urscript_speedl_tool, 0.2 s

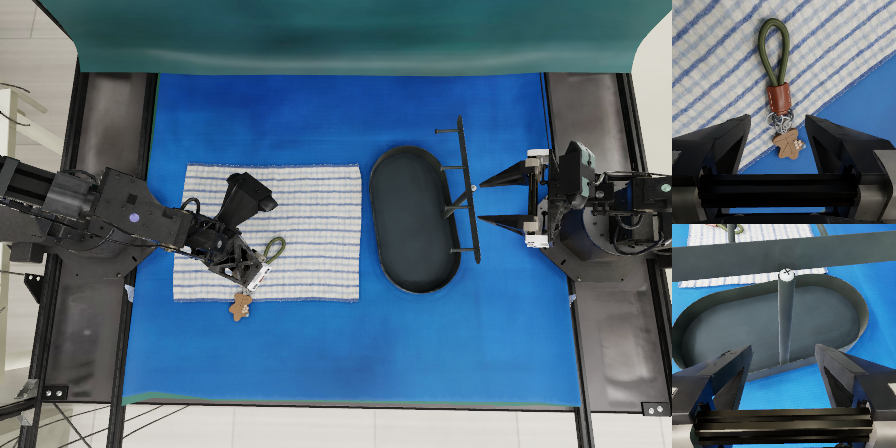R 251 657 183, -86 50 11, 13 0 99, 52. L -170 706 90, 20 98 -5, 77 -19 -61, 45. Camera 790, -1 98 21, 100 1 0

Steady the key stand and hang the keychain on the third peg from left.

speedl(in_tool([0.000, 0.000, 0.000, 0.00, 0.00, 0.00]), a=5) # right
rq_move(34) # right
speedl(in_tool([-0.010, 0.005, 0.030, 0.23, -0.08, -0.17]), a=5) # left
rq_move(65) # left
